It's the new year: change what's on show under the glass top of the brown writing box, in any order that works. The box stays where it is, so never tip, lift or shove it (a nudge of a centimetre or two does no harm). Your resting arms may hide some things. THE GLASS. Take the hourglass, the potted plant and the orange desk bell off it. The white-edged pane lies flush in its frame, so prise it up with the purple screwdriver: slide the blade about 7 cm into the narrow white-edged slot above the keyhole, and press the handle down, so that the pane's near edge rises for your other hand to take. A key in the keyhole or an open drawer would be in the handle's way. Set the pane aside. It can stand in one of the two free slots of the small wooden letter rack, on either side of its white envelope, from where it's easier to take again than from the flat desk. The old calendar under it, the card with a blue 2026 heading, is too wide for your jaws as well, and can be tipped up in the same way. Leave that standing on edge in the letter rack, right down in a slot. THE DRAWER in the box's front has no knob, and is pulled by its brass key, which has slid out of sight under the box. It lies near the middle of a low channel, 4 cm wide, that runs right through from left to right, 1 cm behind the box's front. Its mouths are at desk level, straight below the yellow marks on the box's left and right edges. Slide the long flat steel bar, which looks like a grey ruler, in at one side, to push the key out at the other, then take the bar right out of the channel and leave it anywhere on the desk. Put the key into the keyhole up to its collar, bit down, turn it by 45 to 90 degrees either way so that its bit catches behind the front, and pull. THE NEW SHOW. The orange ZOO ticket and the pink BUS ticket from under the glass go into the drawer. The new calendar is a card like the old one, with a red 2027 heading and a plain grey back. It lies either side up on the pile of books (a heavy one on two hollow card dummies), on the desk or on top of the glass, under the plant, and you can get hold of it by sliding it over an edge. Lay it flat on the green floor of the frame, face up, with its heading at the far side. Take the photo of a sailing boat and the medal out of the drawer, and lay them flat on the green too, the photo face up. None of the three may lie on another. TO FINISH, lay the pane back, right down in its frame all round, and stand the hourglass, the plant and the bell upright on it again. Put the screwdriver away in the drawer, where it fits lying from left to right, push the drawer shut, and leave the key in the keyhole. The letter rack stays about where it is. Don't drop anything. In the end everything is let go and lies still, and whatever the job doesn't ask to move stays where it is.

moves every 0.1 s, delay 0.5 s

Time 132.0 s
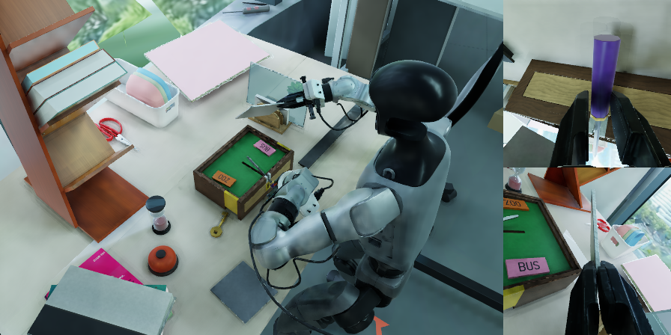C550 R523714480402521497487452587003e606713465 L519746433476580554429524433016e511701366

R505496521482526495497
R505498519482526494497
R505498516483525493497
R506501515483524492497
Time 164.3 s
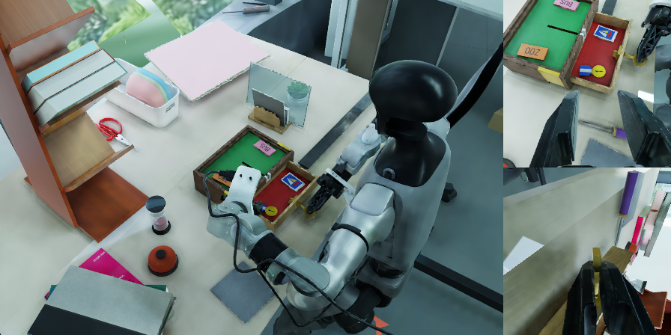C550 R538746419436553444464415461006e599705470 L505713400528564571593500463032e526682336

R501500498
R501499498
hold
hold
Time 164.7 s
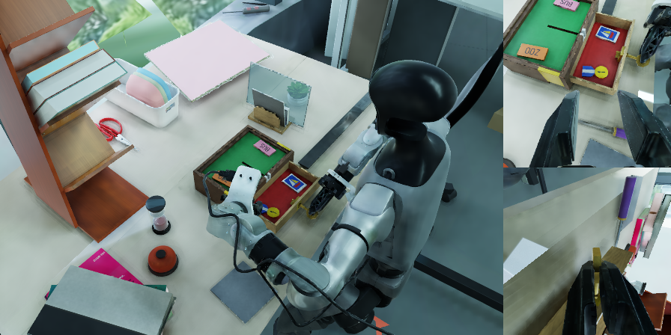C550 R539746419437553443464415461006e599706470 L505713400528564571593500463032e526682336

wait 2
R500500500500500500519 L497506508496501502538
R500500500500500500519 L495512516493503504538
R499501502501501500514 L492524528487503507524
R498503505 L492540532480502507506
R503498512 L488548539473501511500
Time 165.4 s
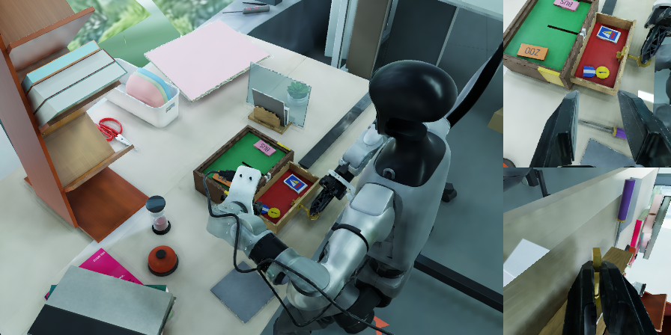C550 R539746418437553443464415461006e599706470 L505713400528564571593500463032e525682337

R508492518 L481548540469499516500
R506481521498503498500 L474540538470500514500
R500472518495504497500 L466531531471501513500
R482464510491511492500 L466522524475503509500
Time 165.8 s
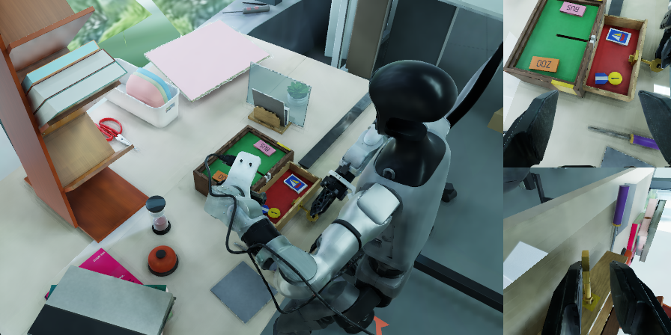C550 R540745417438551441465414462023e600705470 L503713410526570567591507458069e519683344

R466459501487517487500 L468518519478505507500
R461460503484523483500 L473511513483505505500
R465466513484526480500 L477506511487505504500
R474474529485528479500 L483502503492502504500
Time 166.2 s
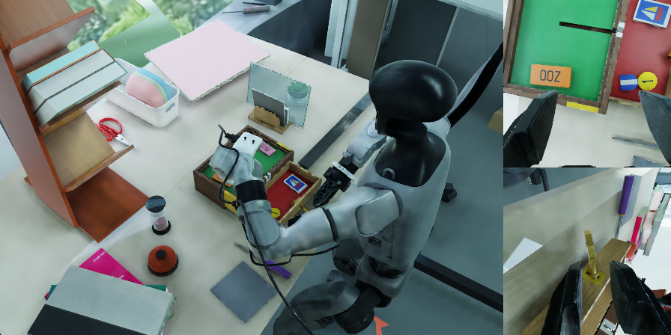C550 R542742423437554444463416462024e602700472 L498726427516589542587507451070e509689367

R480477536485528480500e493497501 L490499500496501503500
R491484549485529481500e510496502 L493495497499500503500
R496486555484530484500 L497495501499502503500
R507491562482529485500 L498495502499502503500e500490501
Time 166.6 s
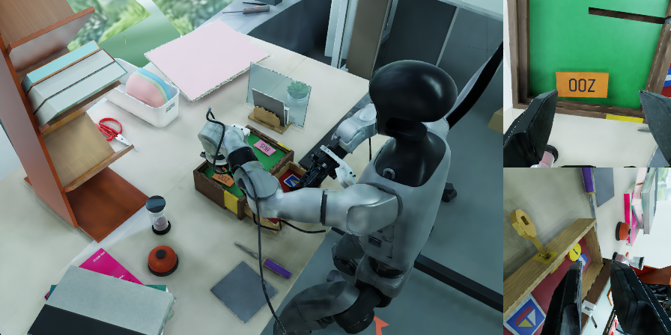C550 R532729424434555448446418483024e597697474 L490733435513597520584499445070e509687387

R512492563480528487500 L499495503499502503500e501489502
R520494565478526490500 L500496503
R522491565477525493500
R526489563476523495500 L499498500
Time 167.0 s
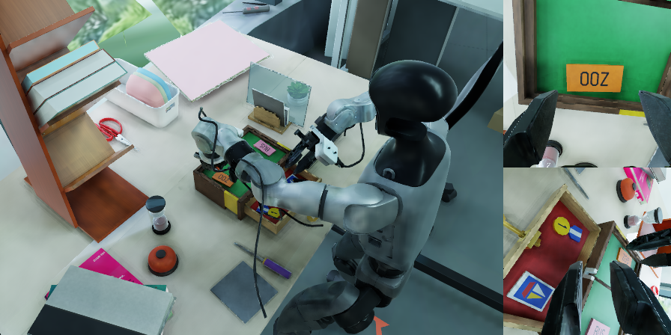C550 R529724436434563460427434517024e596696474 L487734434513598515584497446070e511687393

R527486562475522497500 L499498500
R527484556477521499500
R527483551479520500500
R524481542483518501500
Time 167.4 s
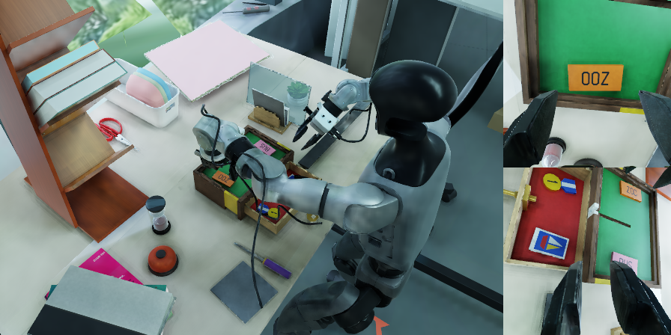C550 R537725456434568467428458555024e608692473 L487733435511598514583498444070e511684394

R522481537485516501500
R517482528489513501500
R513484523491510501500
R507487515495507501500
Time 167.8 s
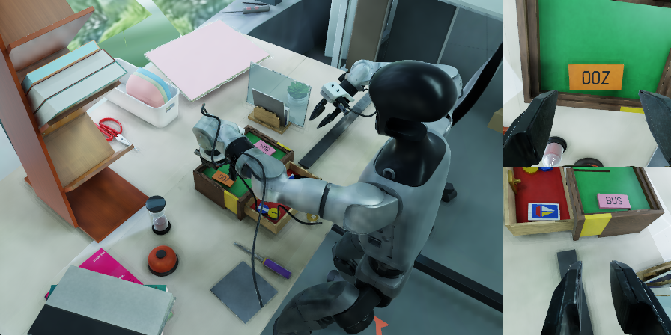C550 R551725475431564465446487583024e618687470 L487733435511598514583499444070e511684394

R502490511498504502500
R500491507500502502500
R499492506501502502500
R499492506501502502500
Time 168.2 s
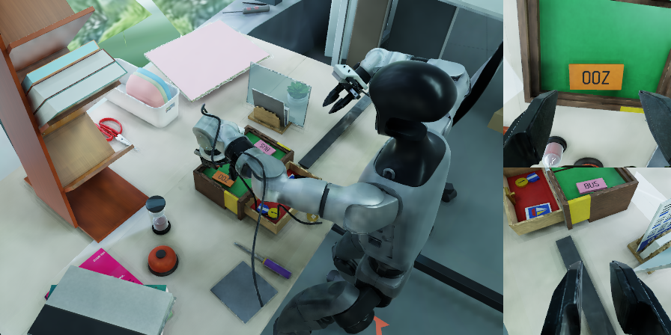C550 R558722483428560466459502591024e620685469 L486733435511598514583499444070e511684394

R499492506501502502500
R499494505
R499496503
R499498501
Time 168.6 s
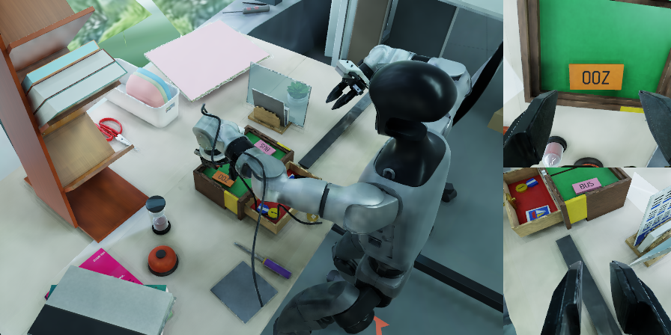C550 R559722484427559466461505592024e621685469 L486733435511598514583499444070e511684394

hold
hold
hold
hold
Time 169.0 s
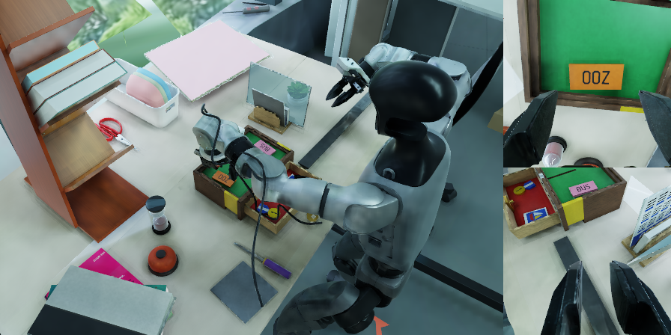C550 R559720486426558467462504592024e621684469 L486733435511598514583499444070e511684394

L501508502
L502516503
L502521502
L501521500
L501514500
L501508500
L501504499
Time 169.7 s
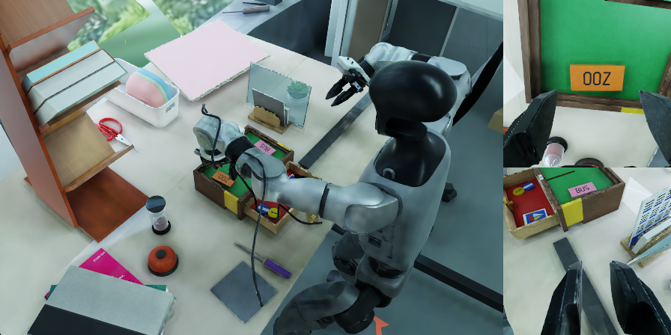C550 R559720486425558467462504593024e621684469 L487734435510598514583499444070e511684394

L502504499
L502503499
L501503498
L500502499
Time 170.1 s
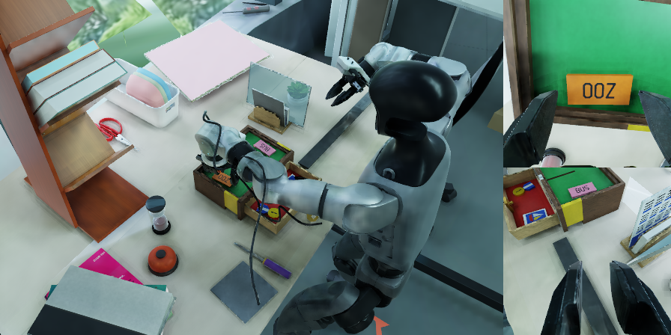C550 R559720486425558467462504593024e621684469 L487739436510598514583499444070e512687395

hold
hold
hold
hold
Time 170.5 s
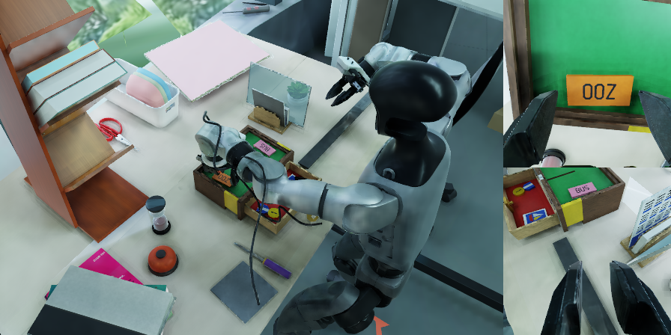C550 R559720486425558467462504593024e621684469 L487739436510598514583499444070e512687395

hold
L501501500500500500460
L501501500500500500460
L501501499500499499460
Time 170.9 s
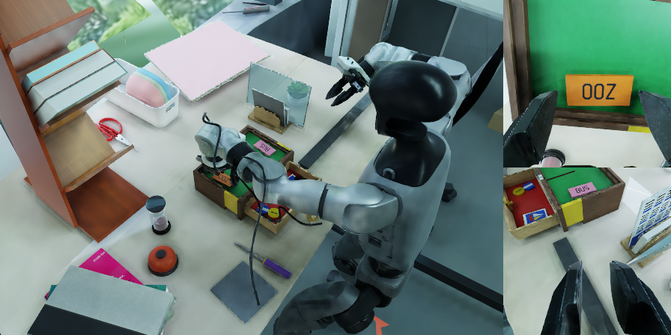C550 R559720486425558467462504593024e621684469 L487739436511598514583499444070e512687395

L501501499500500499460
L500501499500500499460
L501501499500500499460
hold
hold
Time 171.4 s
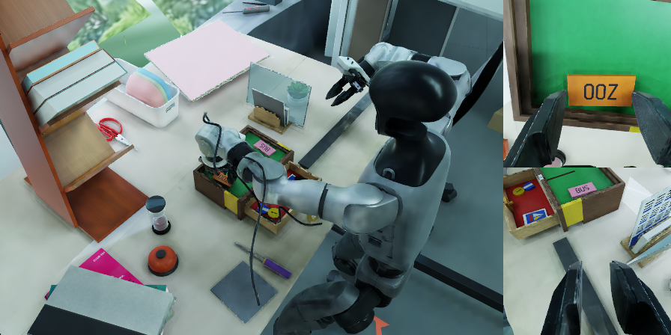C550 R559720486425558467462504593024e621684469 L487739436510598515583500445055e512688395

hold
hold
hold
hold
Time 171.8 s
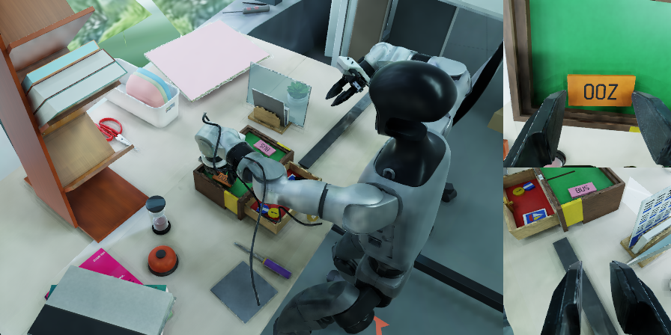C550 R559720486425558467462504593024e621684469 L487739436510598515583500444055e512688395

L500491500
L500480500
L513475497501510504490
L524472497504520509490
L542478495505530510490
L554485497506535509490
L556490497506537507490
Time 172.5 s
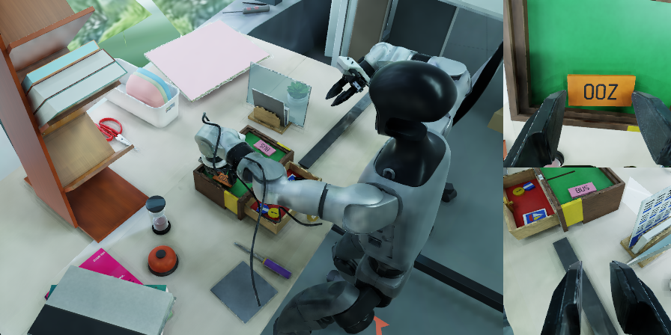C550 R559720486425558467462504593024e621684469 L487739435512598514583498445055e511687393

L554493495507537506490e499489480
L547496498506537504490e500491488
L543500497504537502490
L533503502503537501490
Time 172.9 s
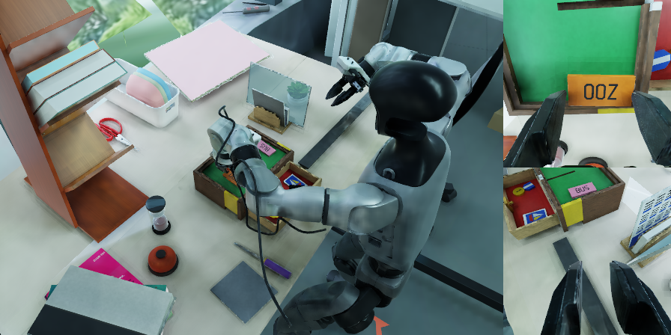C550 R559720486425558467462504593024e621684469 L496732431508599513569503428055e508683383

L524503504502536501490
L514506506498536501490
L508508508496536500490
L500511510495534500490
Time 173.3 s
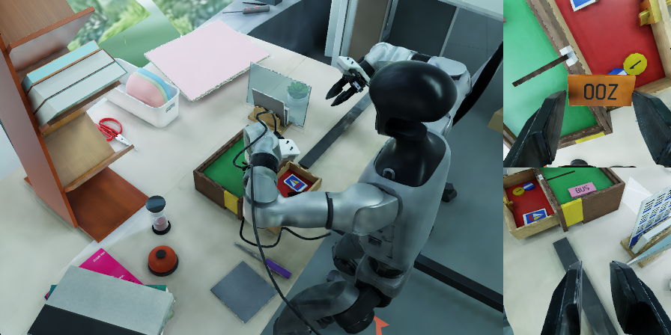C550 R559720486425558467462504593024e621684469 L515732426511599512528508404055e507680376

L494513510494531499490
L493517508497521500490
L494520506499511500490e505503516
L495519504501504501490e503500508
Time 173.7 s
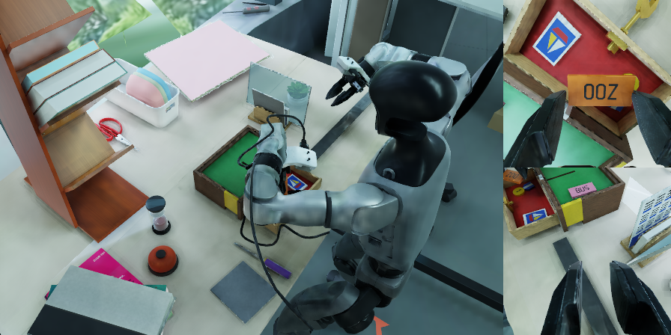C550 R559720486425558467462504593024e621684469 L522735427516599504491506401055e508682380

L498517505502502501490
L499513505503501500490
L499512505503501500490
L499505506503501500490
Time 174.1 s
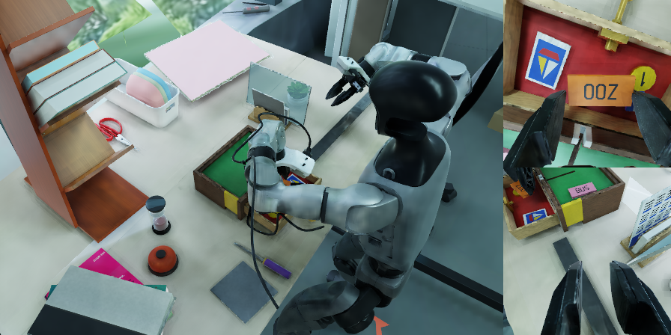C550 R559720486425558467462504593024e621684469 L522742428517598491461499408055e509686389

L499500506503501500490
L500499506
L500499506
L501499505
